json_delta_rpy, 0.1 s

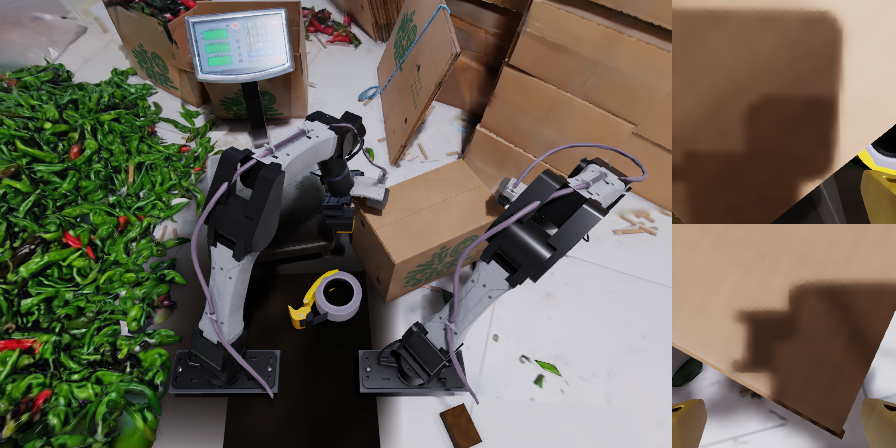R 288 -405 188, 34 44 -83, 81 -58 3, 77. L 327 -73 178, -15 -30 -94, -97 23 8, 77. Camera -190 -34 934, 54 0 -84, 0 -100 0

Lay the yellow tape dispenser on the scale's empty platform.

{"right": {"position": {"x": -6.1, "y": 8.5, "z": 15.7}, "rotation": {"roll": -2.6, "pitch": 0.9, "yaw": 1.8}, "grip": 0.51}, "left": {"position": {"x": -1.7, "y": 16.9, "z": 17.7}, "rotation": {"roll": 0.3, "pitch": 0.6, "yaw": 0.6}, "grip": 0.81}}
